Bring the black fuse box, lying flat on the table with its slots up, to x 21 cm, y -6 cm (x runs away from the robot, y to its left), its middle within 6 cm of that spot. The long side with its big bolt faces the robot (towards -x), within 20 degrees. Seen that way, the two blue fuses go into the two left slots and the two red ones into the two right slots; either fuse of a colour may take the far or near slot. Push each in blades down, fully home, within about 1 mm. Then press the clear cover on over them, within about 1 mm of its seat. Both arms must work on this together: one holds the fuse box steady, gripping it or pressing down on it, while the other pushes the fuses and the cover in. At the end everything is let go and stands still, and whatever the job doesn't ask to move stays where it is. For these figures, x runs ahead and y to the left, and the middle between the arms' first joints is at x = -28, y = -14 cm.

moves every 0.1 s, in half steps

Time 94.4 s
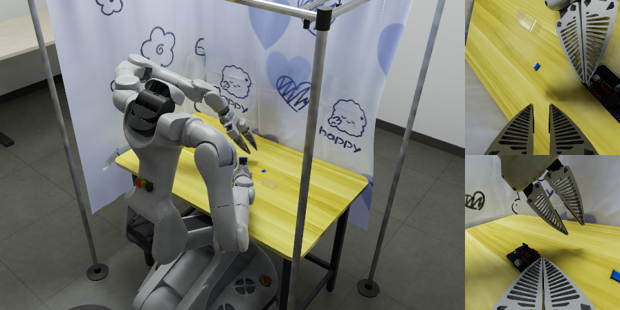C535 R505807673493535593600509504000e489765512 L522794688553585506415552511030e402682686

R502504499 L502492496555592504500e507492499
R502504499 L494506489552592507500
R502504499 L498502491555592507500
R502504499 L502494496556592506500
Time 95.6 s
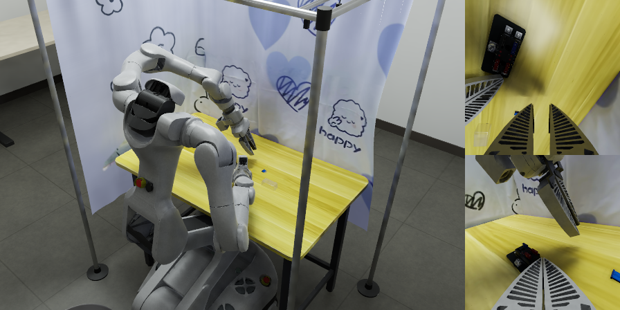C535 R505807673493535593600509504000e489765512 L522796687543590502533481592030e420670683

R502504499 L530510460510522531500
R502504499 L533514452507522531500
R502504499 L535516448506524529500
R502504499 L523512468504516517500
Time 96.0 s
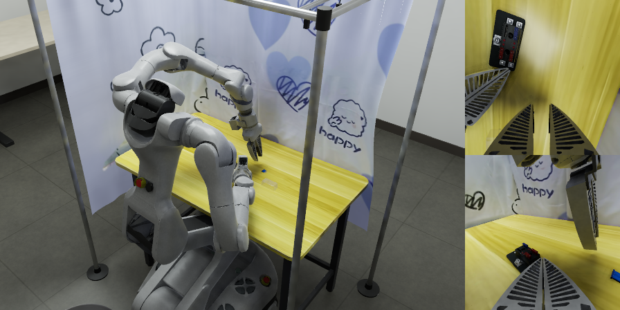C535 R505807673493535593600509504000e489765512 L528798678525597501550486585030e443667673

R502504499 L520512471503514516500
R502504499 L516516472502514522500
R502504499 L520512468501514520500
R502504499 L515514475501516520500
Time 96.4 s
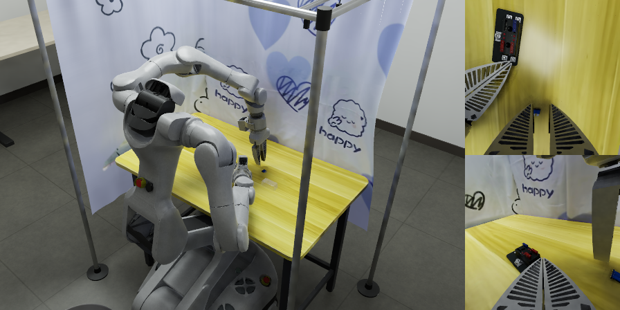C535 R505807673493535593600509504000e489765512 L530801674511599501559493580030e456669663

R502504499 L514516479500518518500
R502504499 L514514479498516517500
R502504499 L510510484498508510500
R502504499 L508510488
